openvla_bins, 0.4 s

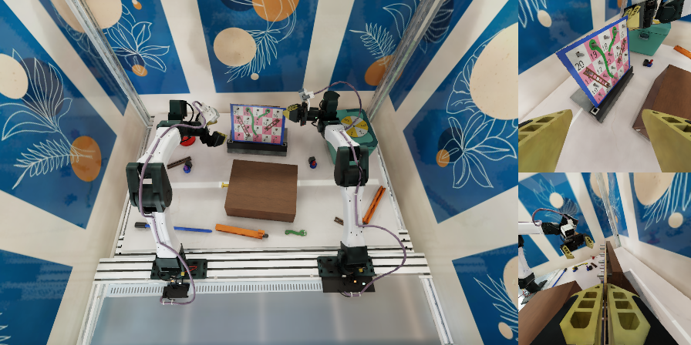R 109 -250 1027, -99 -9 9, 13 -63 76, 3. L -159 -175 995, 75 -11 65, 51 73 -46, 89. Camera 973, -1 -50 -87

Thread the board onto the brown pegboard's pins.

128 126 131 129 125 127 0 128 128 128 128 128 128 248
